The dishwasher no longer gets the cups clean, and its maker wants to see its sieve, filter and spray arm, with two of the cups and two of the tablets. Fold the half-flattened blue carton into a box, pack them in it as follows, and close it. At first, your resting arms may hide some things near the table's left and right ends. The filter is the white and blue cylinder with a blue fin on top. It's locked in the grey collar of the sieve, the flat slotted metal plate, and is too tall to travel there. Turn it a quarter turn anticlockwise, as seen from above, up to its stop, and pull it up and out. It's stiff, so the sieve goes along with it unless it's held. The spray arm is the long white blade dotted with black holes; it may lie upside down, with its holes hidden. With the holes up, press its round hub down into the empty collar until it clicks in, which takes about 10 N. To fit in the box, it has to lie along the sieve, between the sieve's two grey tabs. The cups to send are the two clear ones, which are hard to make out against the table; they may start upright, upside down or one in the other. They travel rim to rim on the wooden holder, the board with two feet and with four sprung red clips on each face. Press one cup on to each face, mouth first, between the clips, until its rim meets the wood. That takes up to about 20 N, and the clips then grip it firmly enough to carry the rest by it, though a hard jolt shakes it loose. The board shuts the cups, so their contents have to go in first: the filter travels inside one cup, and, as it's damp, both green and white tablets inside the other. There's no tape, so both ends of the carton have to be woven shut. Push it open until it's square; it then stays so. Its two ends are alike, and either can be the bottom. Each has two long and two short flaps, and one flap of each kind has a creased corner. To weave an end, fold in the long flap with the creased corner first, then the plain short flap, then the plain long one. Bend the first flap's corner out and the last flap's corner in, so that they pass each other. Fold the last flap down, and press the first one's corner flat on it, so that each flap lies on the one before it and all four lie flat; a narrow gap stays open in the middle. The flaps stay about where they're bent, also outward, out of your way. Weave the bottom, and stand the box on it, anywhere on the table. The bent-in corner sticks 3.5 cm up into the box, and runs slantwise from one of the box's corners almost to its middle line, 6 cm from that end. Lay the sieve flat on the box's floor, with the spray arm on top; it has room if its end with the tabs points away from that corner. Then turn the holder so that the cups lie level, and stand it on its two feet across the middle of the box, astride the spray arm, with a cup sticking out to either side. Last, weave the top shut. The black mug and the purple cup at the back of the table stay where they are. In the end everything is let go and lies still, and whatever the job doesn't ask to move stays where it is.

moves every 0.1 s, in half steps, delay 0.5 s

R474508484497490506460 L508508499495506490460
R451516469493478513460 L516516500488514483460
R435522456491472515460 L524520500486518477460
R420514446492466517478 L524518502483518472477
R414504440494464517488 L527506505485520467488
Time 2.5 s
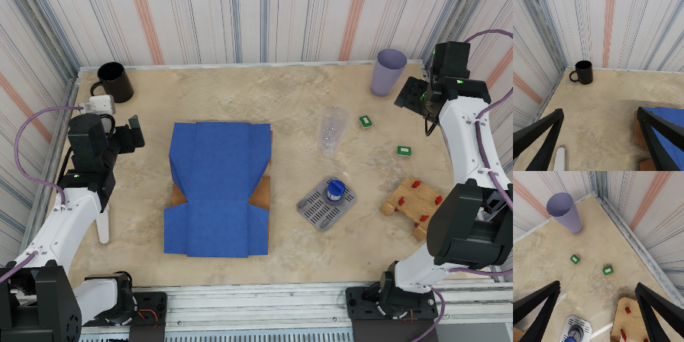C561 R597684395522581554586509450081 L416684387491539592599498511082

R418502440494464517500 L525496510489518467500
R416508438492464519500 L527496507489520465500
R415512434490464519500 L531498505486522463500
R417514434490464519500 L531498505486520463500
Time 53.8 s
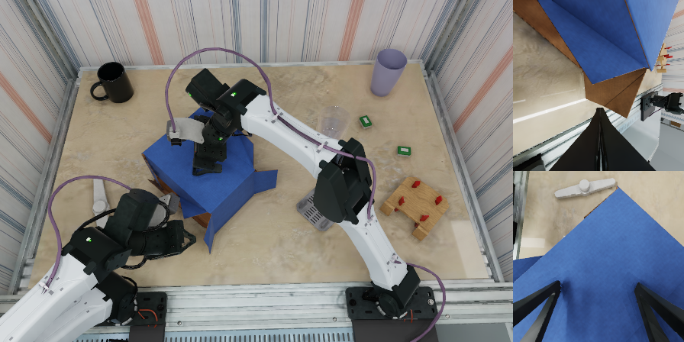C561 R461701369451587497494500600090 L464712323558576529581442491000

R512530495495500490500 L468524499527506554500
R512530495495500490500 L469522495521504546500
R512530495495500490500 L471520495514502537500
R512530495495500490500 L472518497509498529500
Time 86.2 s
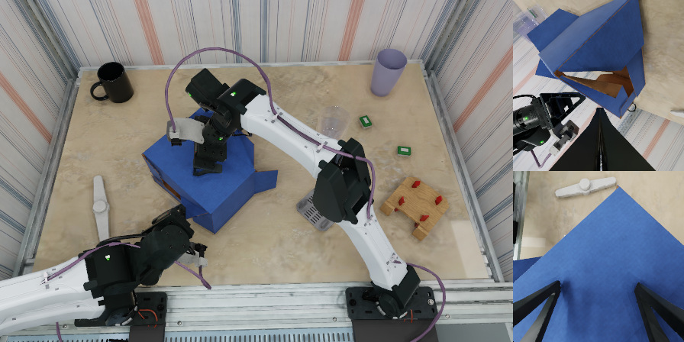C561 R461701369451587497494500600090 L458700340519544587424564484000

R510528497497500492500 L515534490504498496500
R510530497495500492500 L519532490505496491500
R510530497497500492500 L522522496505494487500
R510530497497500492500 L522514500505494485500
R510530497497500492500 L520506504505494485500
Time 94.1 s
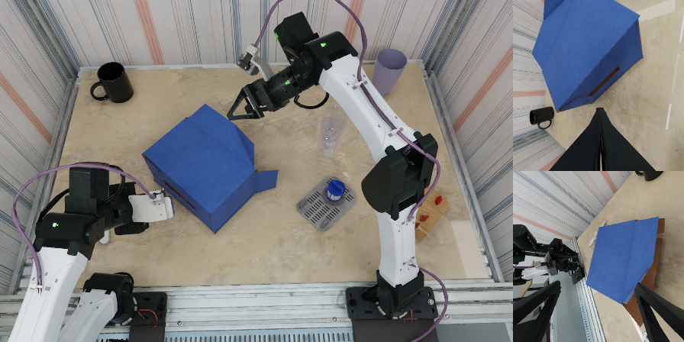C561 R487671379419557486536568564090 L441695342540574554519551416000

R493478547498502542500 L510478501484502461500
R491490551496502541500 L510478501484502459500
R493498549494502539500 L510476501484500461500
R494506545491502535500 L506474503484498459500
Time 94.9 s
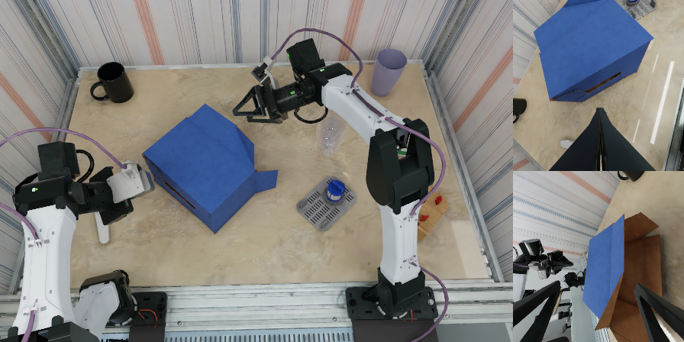C561 R488689390409539487531586540090 L436691345552573545540525412000

R491454515508496523500 L499476512490496465500
R483450512512496521500 L509480505497500470500
R479452508514496521500 L518482498502504476500
R478454506516494521500 L520484496504504480500
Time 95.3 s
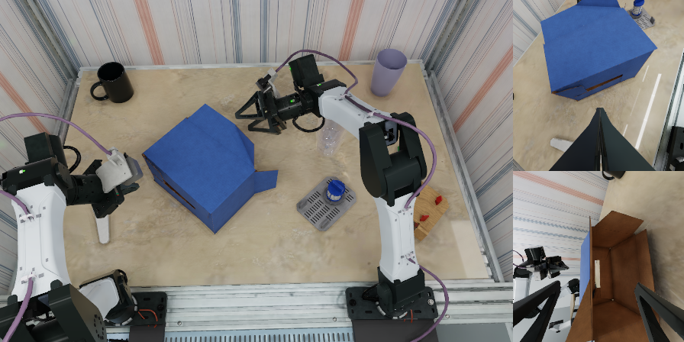C561 R488700395406533488529593524090 L432690347557571540549510413000

R478454504516494519500 L520484498504504480500
R474454501516492517500 L518484500504504480500
R472454497516492517500 L518484500504504480500
R472456497516492517500 L516486500504504481500
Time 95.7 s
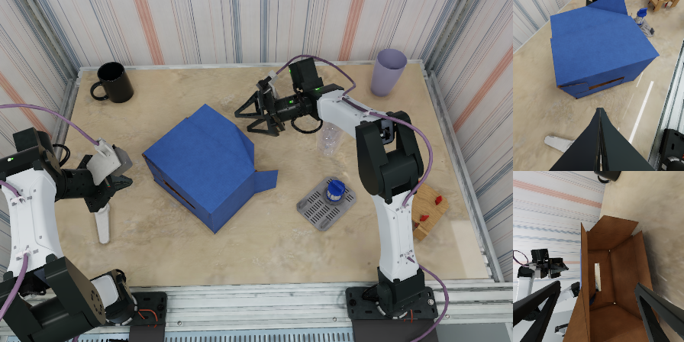C561 R487701397406531489529594520090 L430689348560570539552503415000

R474456501516494517500 L514488503505504485500
R480454502516494517500 L512490501505502489500
R486454505518494516500 L508494501503502494500
R488452505520494516500 L504498500
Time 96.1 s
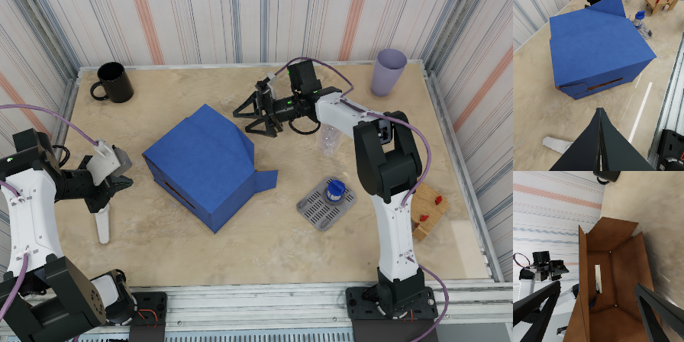C561 R485702396406531488528594518090 L431689348562568539552502414000

R489452507520494516500
R489450507520494516500
R490452505520494516500 L498504500
R490452505517494514500 L498504500
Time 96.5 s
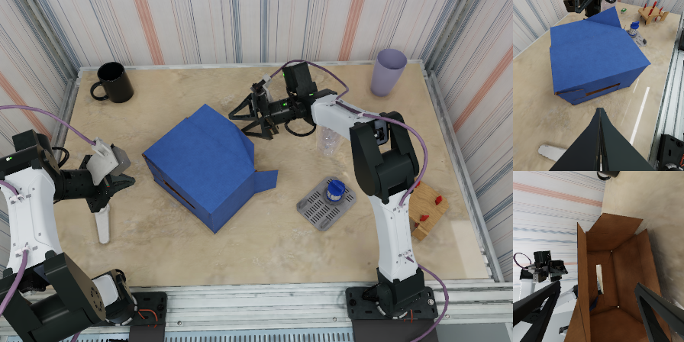C561 R483702395405530487528595517090 L432687348566564539550501414000

R492456503515494513500 L498504500
R494462501513494511500 L498504498
R494466501511496509500
R496470502511498507500
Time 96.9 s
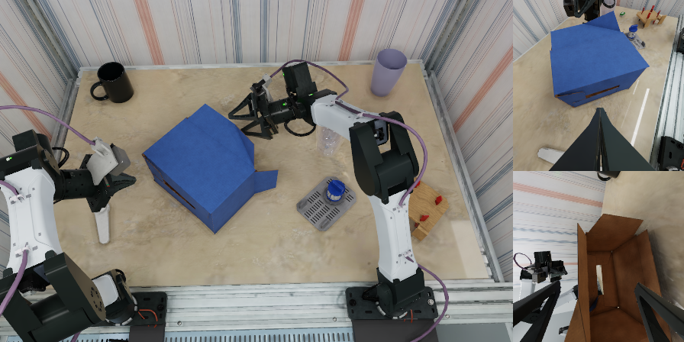C561 R483702396405530488527595518090 L433687348567563540550501413000

R498476502506500503500
R500480502
R500482502
R500482502
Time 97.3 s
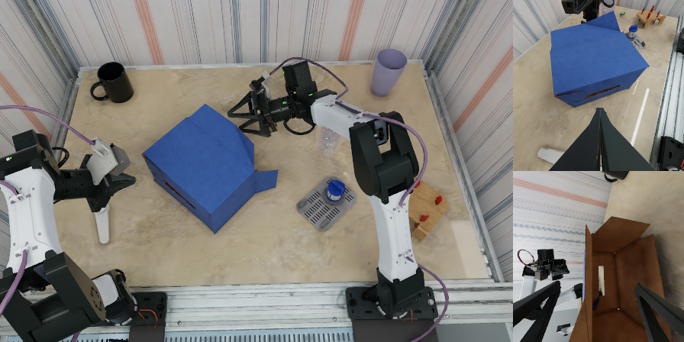C561 R482699396404526487523595522090 L433687348567563540550501414000

R500484502
R500484500
R500490500
hold
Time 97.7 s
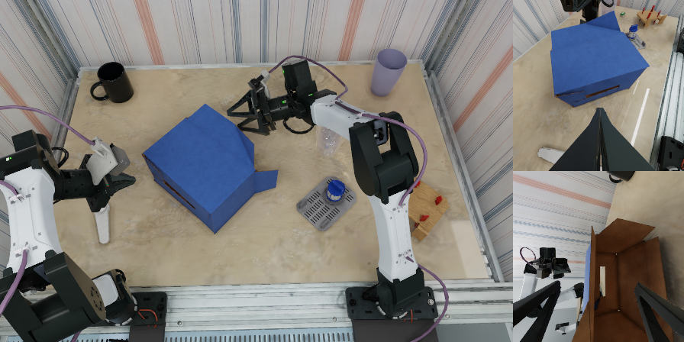C561 R482698396404525487521595524090 L433687348567563540550501414000

R500504500
R500508500
R500508500
R500508500
R502508502
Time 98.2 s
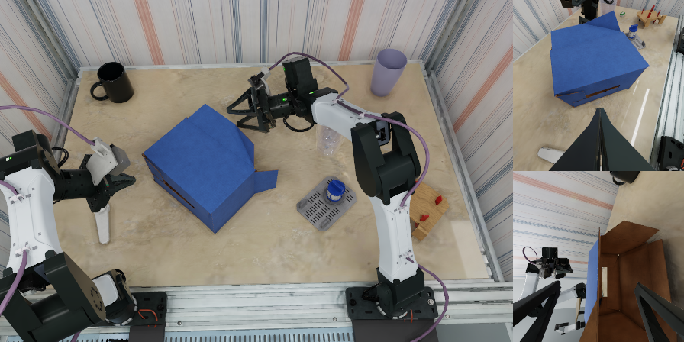C561 R482695396404524487520594526090 L433687348567563540550501414000

R502508502
R502508502
R502506502
R502506502
R500506502500500498460
R500506502500500500460
R500504502502500500463
R500504502502500500483
R500506502502500500491
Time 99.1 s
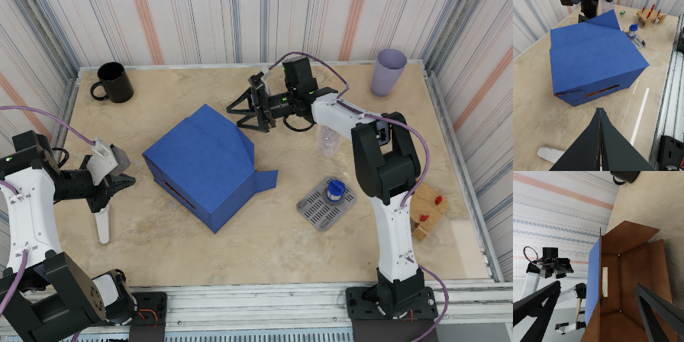C561 R482696396404524487521595525090 L433687348567563539550501414000

R500504502
R500504502
R500504502
R500504502
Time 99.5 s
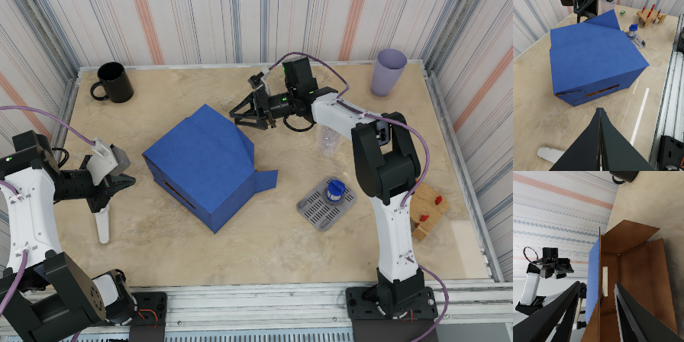C561 R482696396404525487521595524035 L433687348567563539550501414000

R500504502
R488506501502500498500
R476510498504500496500
R462512498506500495500
